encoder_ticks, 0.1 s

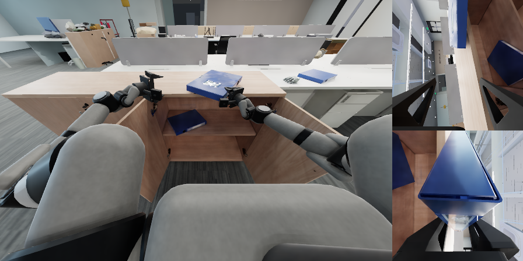R joints -28 45 -35 -106 -40 5 2, 660 -111 924, 88 47 0, 0 0 100, 37. L joints -14 58 3 -106 -23 -33 -24, 620 239 973, 75 -63 -21, -16 14 -98, 89. Torso joints 480. Base. Camera 63 59 1219, 70 0 -72, 0 -100 0
1730,2564,1655,846,1590,2103,2076,37,1887,2709,2082,837,1788,1677,1776,89,480,0,0,2048

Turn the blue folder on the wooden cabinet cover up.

1731,2563,1654,846,1588,2103,2080,0,1887,2709,2082,837,1788,1677,1775,89,480,0,0,2048
